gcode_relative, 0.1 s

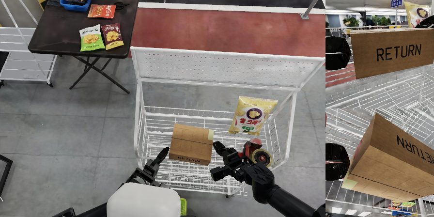R 462 -292 87, 70 35 -62, 56 27 78, 0. L 433 -56 78, 79 -52 -31, -26 17 -95, 0. Camera 60 -40 1218, 47 1 -88, 2 -100 0

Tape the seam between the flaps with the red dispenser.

T1 G91 G1 X0.9 Y-1.9 Z-0.2 A0.1 B-0.1 C0.6 S0.0
T2 G91 G1 X-1.7 Y1.8 Z-0.1 A0.0 B0.0 C-0.6 S0.0
